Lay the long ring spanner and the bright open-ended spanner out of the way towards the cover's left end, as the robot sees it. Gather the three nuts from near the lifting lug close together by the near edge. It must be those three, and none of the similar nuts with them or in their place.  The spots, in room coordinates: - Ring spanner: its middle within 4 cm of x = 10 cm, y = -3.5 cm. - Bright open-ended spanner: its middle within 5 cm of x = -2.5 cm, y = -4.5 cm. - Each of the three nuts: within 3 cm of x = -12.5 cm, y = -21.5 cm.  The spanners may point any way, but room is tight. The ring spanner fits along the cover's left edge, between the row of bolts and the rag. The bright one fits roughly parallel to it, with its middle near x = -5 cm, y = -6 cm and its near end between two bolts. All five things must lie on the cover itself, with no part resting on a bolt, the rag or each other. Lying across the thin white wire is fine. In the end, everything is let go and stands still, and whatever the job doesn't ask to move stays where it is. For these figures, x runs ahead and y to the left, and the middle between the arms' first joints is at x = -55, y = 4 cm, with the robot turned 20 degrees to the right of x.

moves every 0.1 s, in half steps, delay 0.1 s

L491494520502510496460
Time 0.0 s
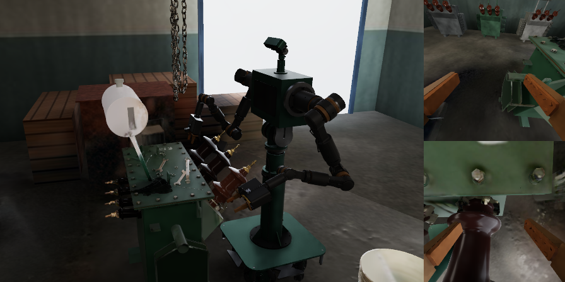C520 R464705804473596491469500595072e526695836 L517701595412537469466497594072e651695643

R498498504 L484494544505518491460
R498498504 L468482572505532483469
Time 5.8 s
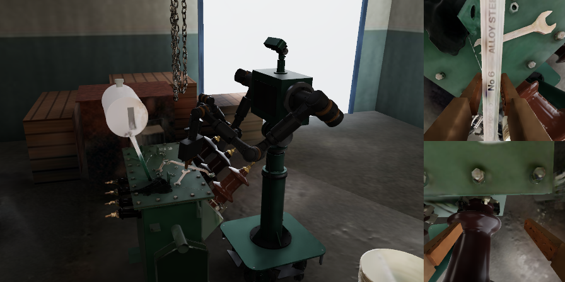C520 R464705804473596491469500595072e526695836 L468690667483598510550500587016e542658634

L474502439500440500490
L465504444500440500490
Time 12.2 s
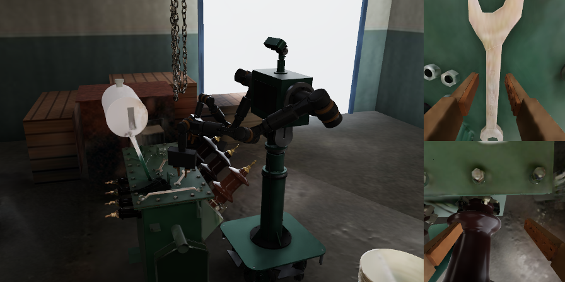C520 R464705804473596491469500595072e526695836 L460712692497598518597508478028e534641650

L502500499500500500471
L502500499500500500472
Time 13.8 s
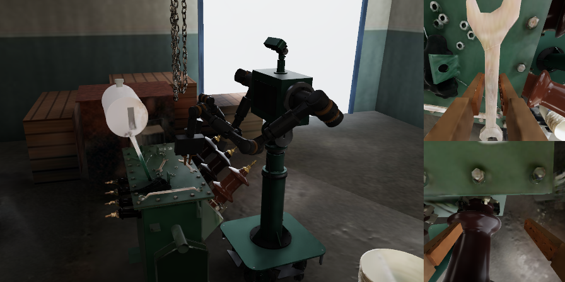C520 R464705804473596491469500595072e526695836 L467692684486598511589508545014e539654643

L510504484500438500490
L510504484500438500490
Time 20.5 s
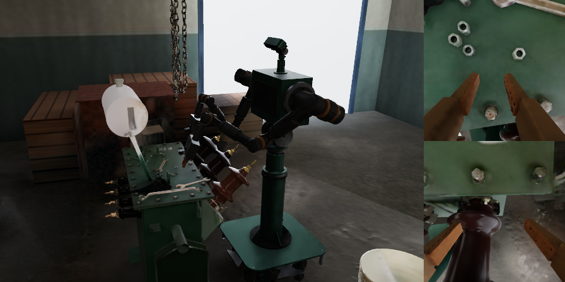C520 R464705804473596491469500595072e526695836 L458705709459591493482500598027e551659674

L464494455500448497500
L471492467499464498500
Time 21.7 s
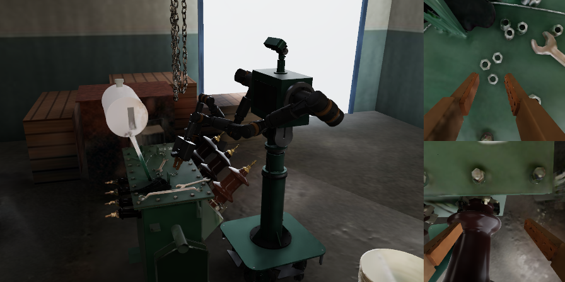C520 R464705804473596491469500595072e526695836 L450705699462589475446501584027e544645677

L501528502483486524500
L505532503490492513500
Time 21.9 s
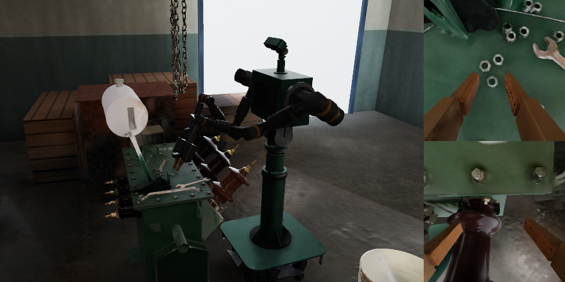C520 R464705804473596491469500595072e526695836 L450707699456584468442500581027e546648678

L504530502
L502518499498500501472
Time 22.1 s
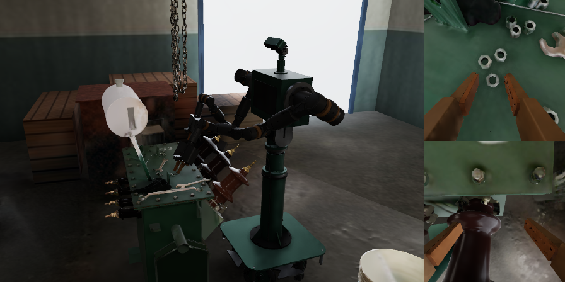C520 R464705804473596491469500595072e526695836 L451710699454582465440500580027e547649679

L500508500498500501472
L501502502500500500481
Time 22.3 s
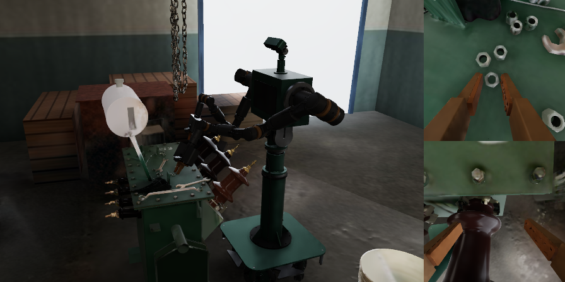C520 R464705804473596491469500595072e526695836 L450711699453581465440500580018e547649679

L500500500500500500484
L500502500500500500484
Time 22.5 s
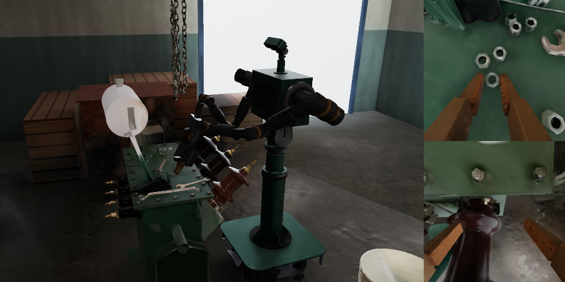C520 R464705804473596491469500595072e526695836 L450711699453581465440500580016e547649679

L500502500500500500484
hold
L504478502
L509458505
L520458522500522500490
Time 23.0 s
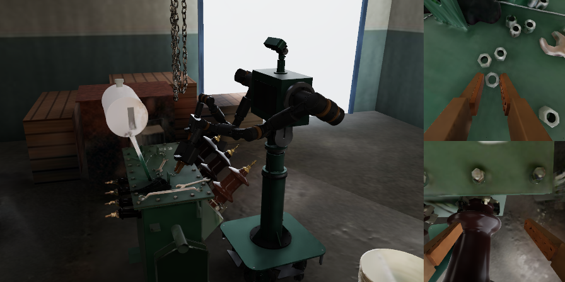C520 R464705804473596491469500595072e526695836 L451708700453581465440500580016e548650679

L530464537500544500490
L541490541502552499490
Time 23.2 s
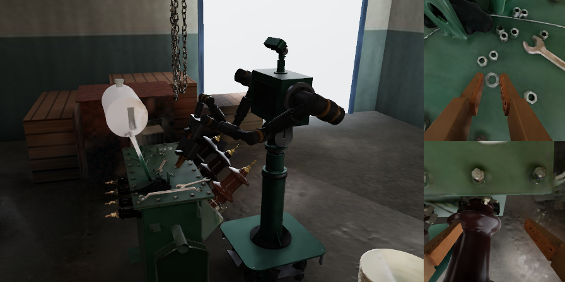C520 R464705804473596491469500595072e526695836 L453703703449581470450500587016e551656678

L541500544502558499490
L539510543499558498490
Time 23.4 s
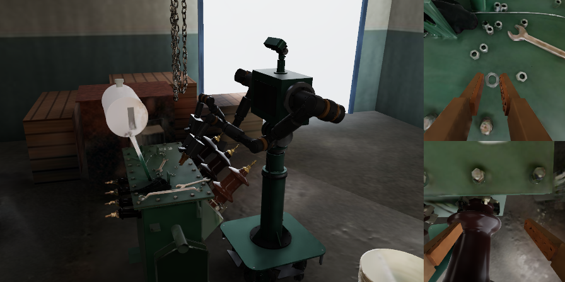C520 R464705804473596491469500595072e526695836 L457701708444581482469500595016e556665675

L538514541500558500490e555556495
L529530530500544500490e556548506
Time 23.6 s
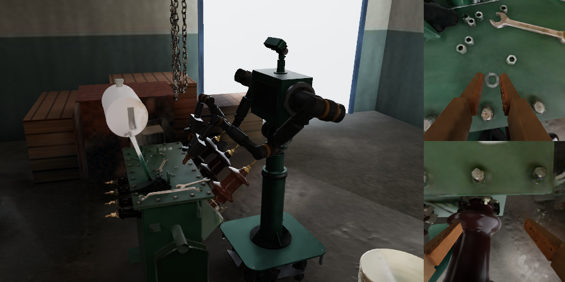C520 R464705804473596491469500595072e526695836 L461702713441581494492501600016e560671672

L526550523503528497490
L513544510502516499490
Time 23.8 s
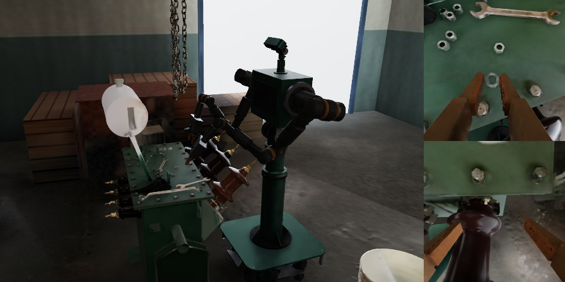C520 R464705804473596491469500595072e526695836 L464705716441581503506500600016e565676672

L504536499e524512514
L500520500499500498514e523502528
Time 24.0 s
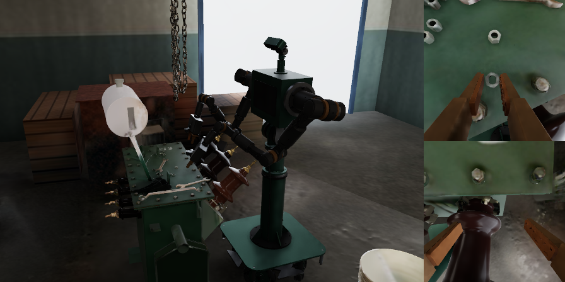C520 R464705804473596491469500595072e526695836 L464710716441581506511500599016e567678671

L504510505500498497512
L501502502500500500509
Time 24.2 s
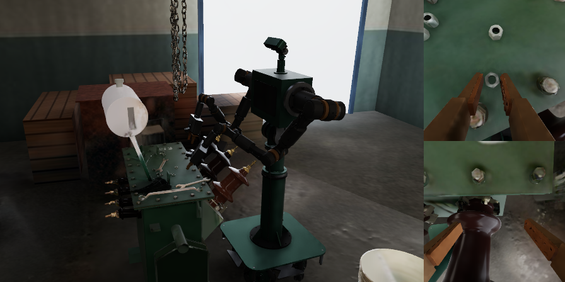C520 R464705804473596491469500595072e526695836 L465711716442581506511501599023e569678674

hold
hold
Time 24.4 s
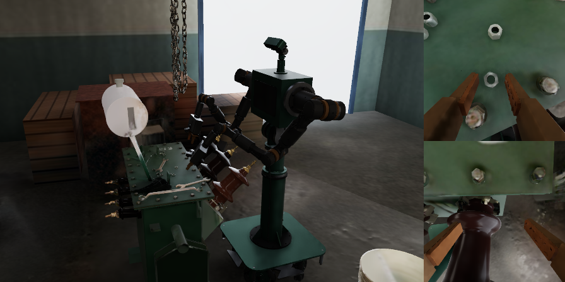C520 R464705804473596491469500595072e526695836 L465711717442581506511501599028e570678674

hold
L500480500
L500462500
L478460476498516491500
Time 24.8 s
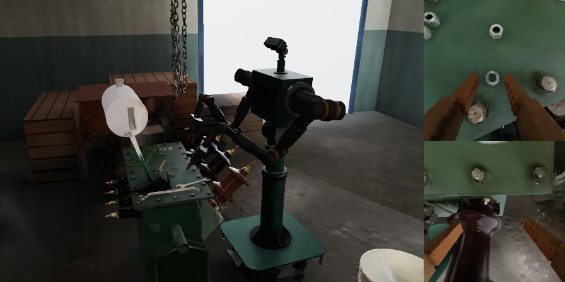C520 R464705804473596491469500595072e526695836 L465710716442581506510501599028e569677674

L461466452497532480500e439456485
L443474433494540477500e415434468
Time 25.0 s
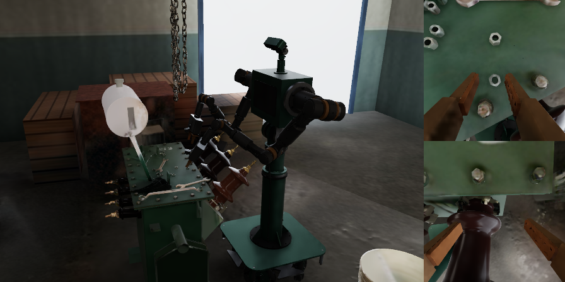C520 R464705804473596491469500595072e526695836 L463706713448585510520501598028e564674673

L438486429492544473500
L440490428490538478500
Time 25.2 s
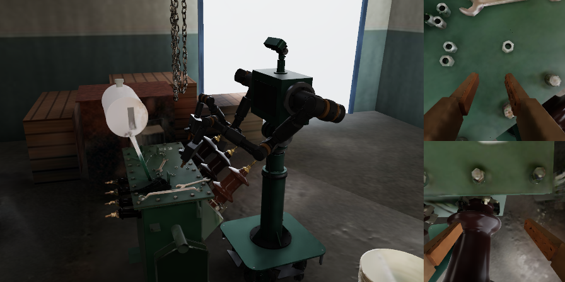C520 R464705804473596491469500595072e526695836 L458705707459590516536500593028e556667669

L446490436489532480500
L462494453492524486500
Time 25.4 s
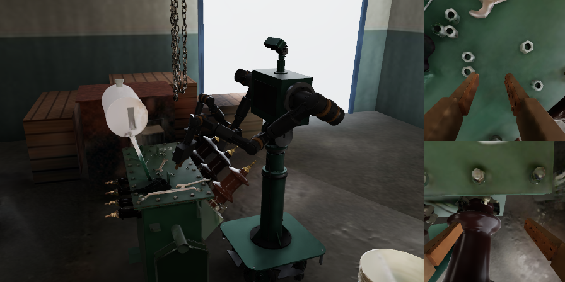C520 R464705804473596491469500595072e526695836 L452705700470594518549499587028e546657664

L472492466492516493500
L487498484495508497500
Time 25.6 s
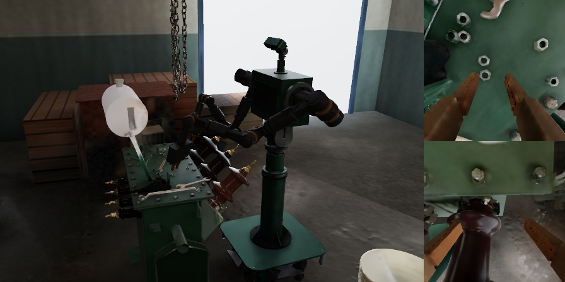C520 R464705804473596491469500595072e526695836 L449705696475595517556500583028e540649661

L493494495
hold
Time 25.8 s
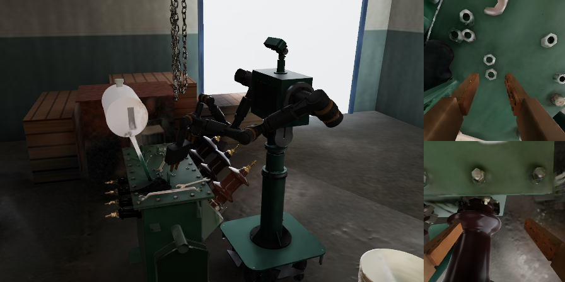C520 R464705804473596491469500595072e526695836 L448705695476596516558500582028e539646660

hold
hold
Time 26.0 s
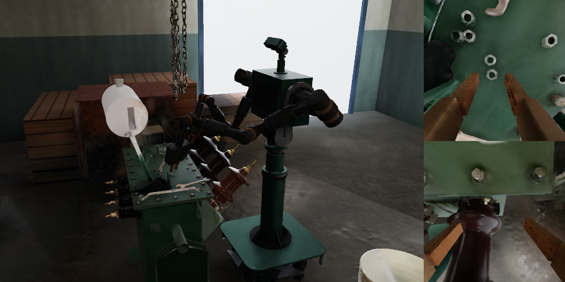C520 R464705804473596491469500595072e526695836 L448705694476596516558501582028e539646660

L499518498
L496534498
L499534498
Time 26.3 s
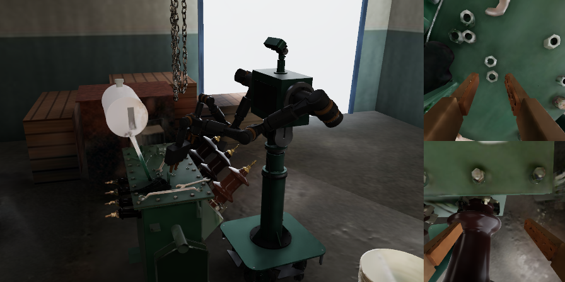C520 R464705804473596491469500595072e526695836 L447707695476596516558501582028e539646660

L502526499
L500516500503500500472
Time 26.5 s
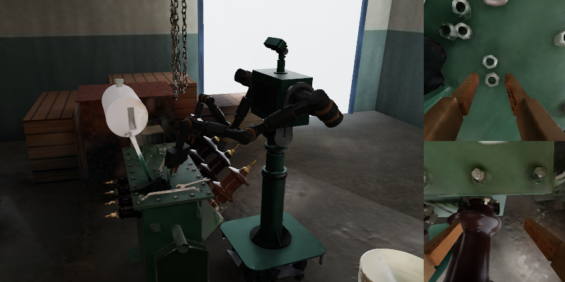C520 R464705804473596491469500595072e526695836 L447710695476596516558500582028e539646660

L500508500502500499472
L502504499500500500481
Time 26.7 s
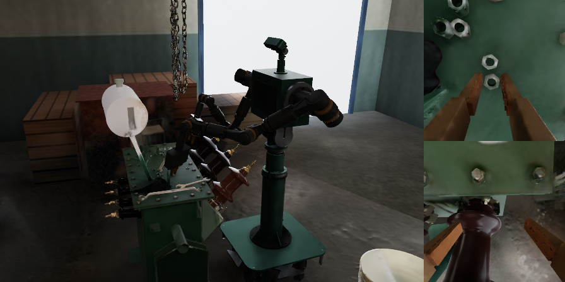C520 R464705804473596491469500595072e526695836 L447711695476596517558500582018e539646660

L500500500500500500484
L501502502500500500484
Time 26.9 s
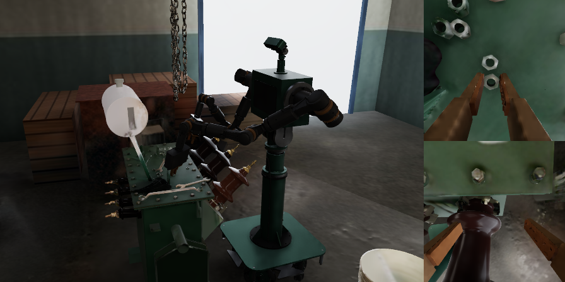C520 R464705804473596491469500595072e526695836 L447711695476595517558500582016e539646660

L500500500500500500484
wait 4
L505478496
L508454494
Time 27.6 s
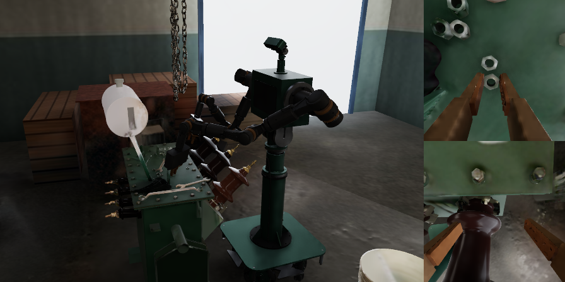C520 R464705804473596491469500595072e526695836 L447711695476596517558499582016e539646660

L520456528500476500490
L532462559500454500490
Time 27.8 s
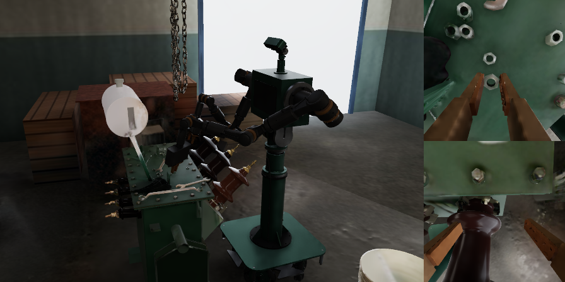C520 R464705804473596491469500595072e526695836 L449706695476596516554500584016e540648661

L542482587501448502490
L541500593500442500490
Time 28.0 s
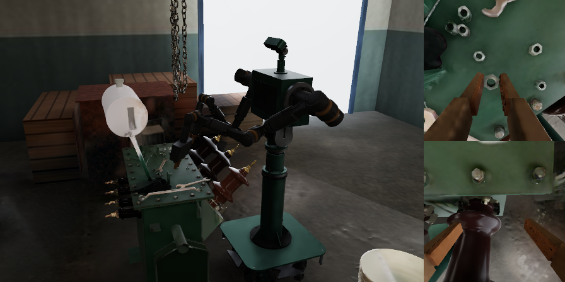C520 R464705804473596491469500595072e526695836 L452703701473596511537500593016e543650667

L533528576502456499490
L523544554500472500490
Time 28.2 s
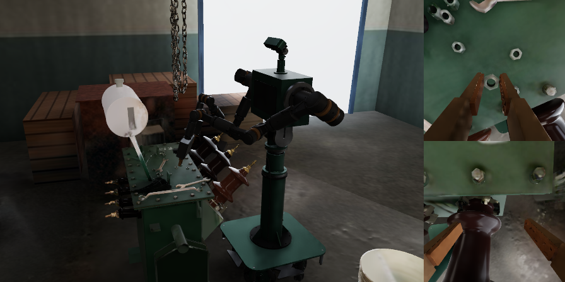C520 R464705804473596491469500595072e526695836 L456703710471596505517500599016e546650674

L513544526500484500490
L505532509
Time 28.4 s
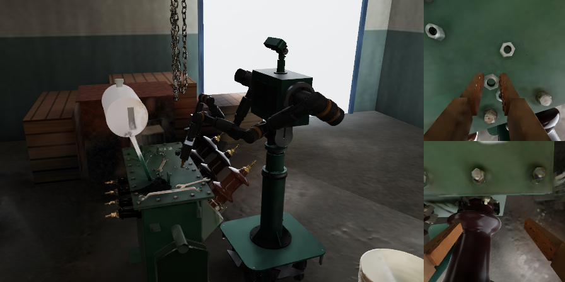C520 R464705804473596491469500595072e526695836 L458709714471596502508500600016e547650677

L501518502502500499514e493504485
L503508500502500499512e491500482
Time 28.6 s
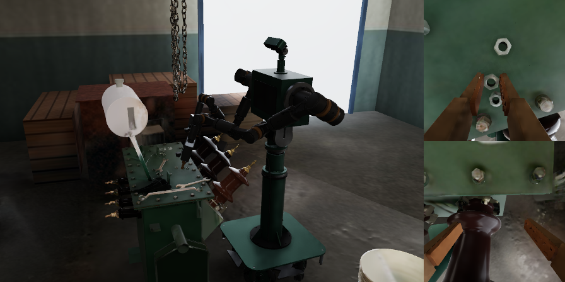C520 R464705804473596491469500595072e526695836 L458711716471596503507499600017e548651677

L499502496498500501510
hold
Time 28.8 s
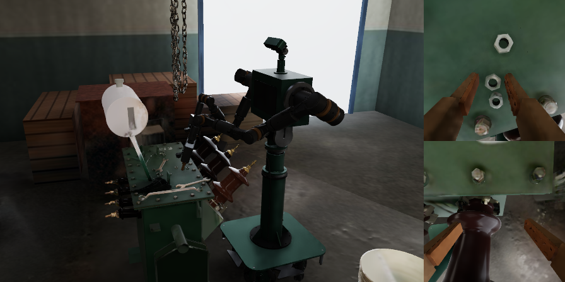C520 R464705804473596491469500595072e526695836 L458712715471596503507499600028e547651676

hold
hold
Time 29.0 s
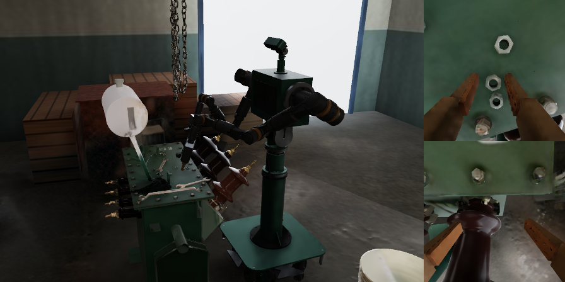C520 R464705804473596491469500595072e526695836 L458712715471596503507499600028e547651676

L499480498
L500460500
L482458507501520507500
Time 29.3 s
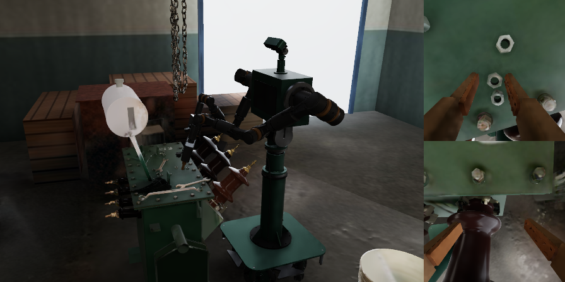C520 R464705804473596491469500595072e526695836 L458710715471596502507500600028e547651676

L466464515502538512500
L462482513503540513500
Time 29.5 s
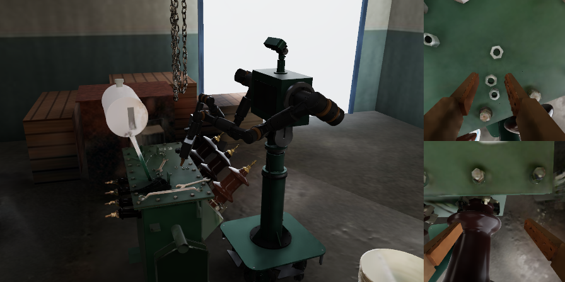C520 R464705804473596491469500595072e526695836 L456705717469595506517499598028e546650675

L462494513503540513500
L472504507502530509500e486494473
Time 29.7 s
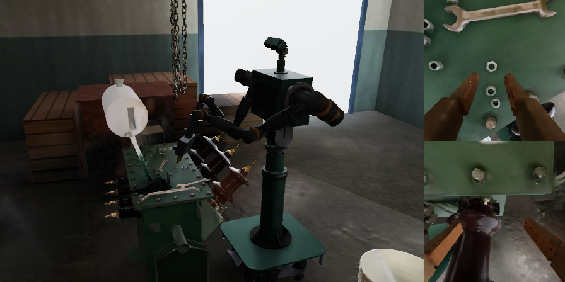C520 R464705804473596491469500595072e526695836 L452703719465593513533500594028e545649673

L480504503502518506500e487494477
L490502498500508503500
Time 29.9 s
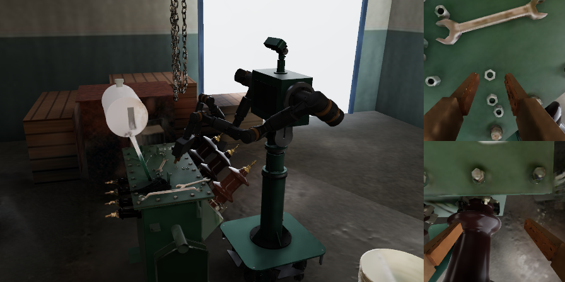C520 R464705804473596491469500595072e526695836 L449704720464592517542499591028e543649671

hold
hold
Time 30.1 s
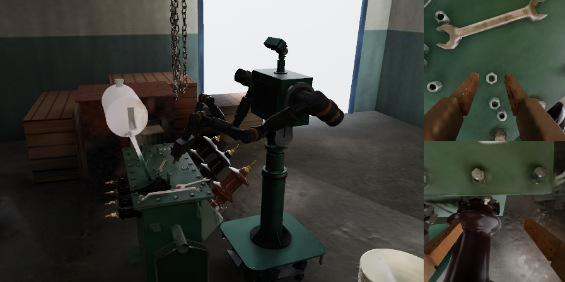C520 R464705804473596491469500595072e526695836 L449704719464591518544500590028e543649670

hold
L500518500
L500536497
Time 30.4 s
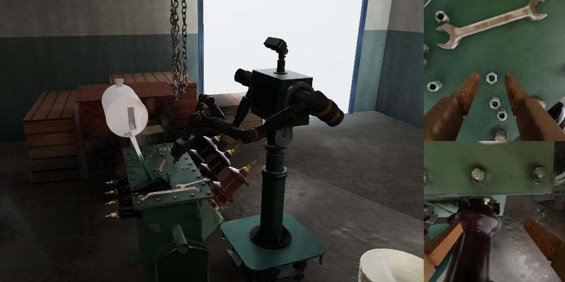C520 R464705804473596491469500595072e526695836 L448704719464591518544500590028e543649669

L503536497
L502530499
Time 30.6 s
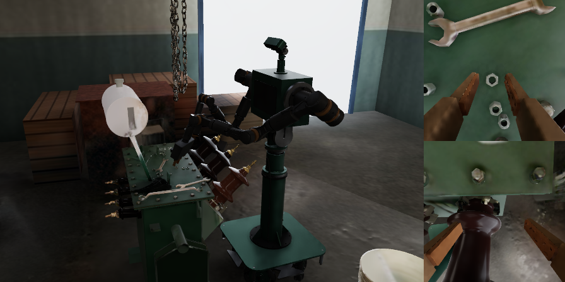C520 R464705804473596491469500595072e526695836 L448708719464591518544500590028e543649669

L500518500500502500472
L502508499500502500472
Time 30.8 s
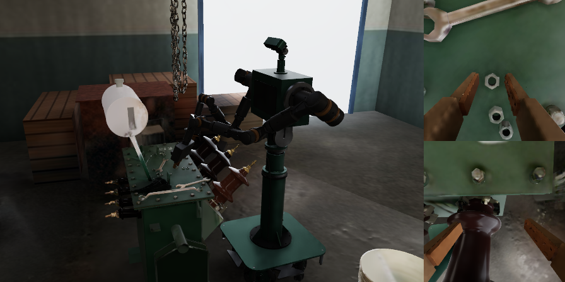C520 R464705804473596491469500595072e526695836 L449711719464591518544500590023e543650669

L500502500500500500481
L500500500500500500485
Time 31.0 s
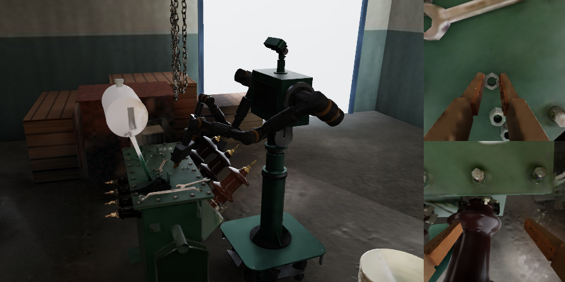C520 R464705804473596491469500595072e526695836 L449711719464591518544500590015e543650669

L500500500500500500485
L500500500500500500485
L506478498
L509456495
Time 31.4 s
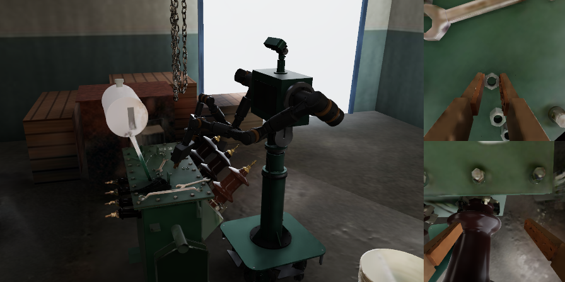C520 R464705804473596491469500595072e526695836 L449710719464591518544500590015e544650669

L534456472501506502490
L563464447501510502490
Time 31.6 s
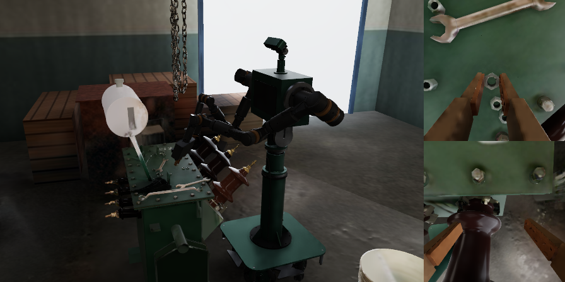C520 R464705804473596491469500595072e526695836 L451705717464591518545500589015e545653668

L561514451502508499490
L542548466502506499490
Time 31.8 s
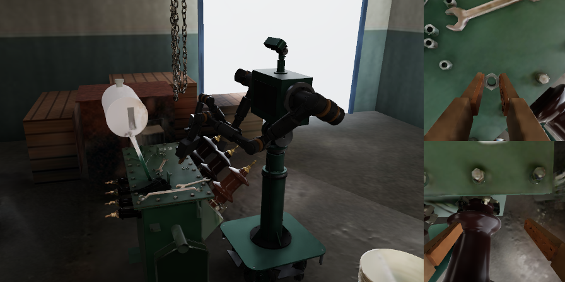C520 R464705804473596491469500595072e526695836 L457703712464591520548500588015e549662664

L523550481
L508538494
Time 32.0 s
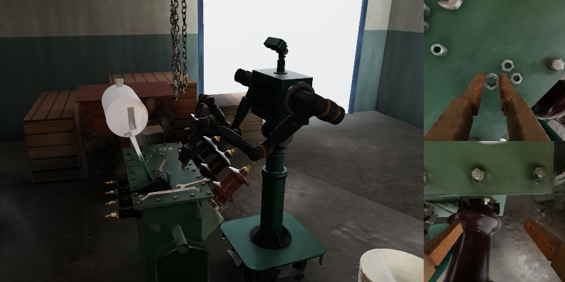C520 R464705804473596491469500595072e526695836 L461708708465591521550500587015e552667661

L500520500500502500514
L501508502500502500513
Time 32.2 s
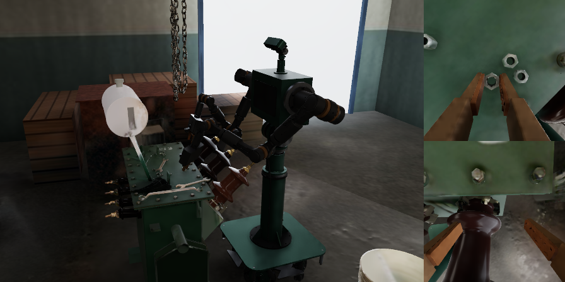C520 R464705804473596491469500595072e526695836 L461711708465591521550499587016e553669660

L500502500500500500510
hold
